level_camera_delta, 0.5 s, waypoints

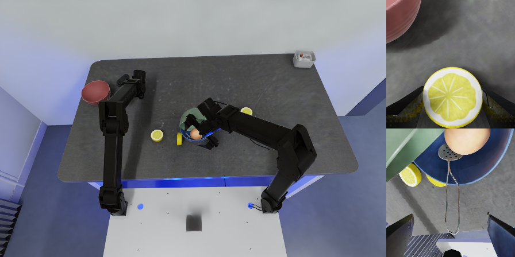R -20 788 422, -55 83 8, 67 49 -56, 78. L -378 901 753, -57 71 42, 58 -1 81, 58. Camera 920, -2 86 51, 100 2 0

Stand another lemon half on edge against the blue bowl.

R498489488515500490501 L531461476495493478489
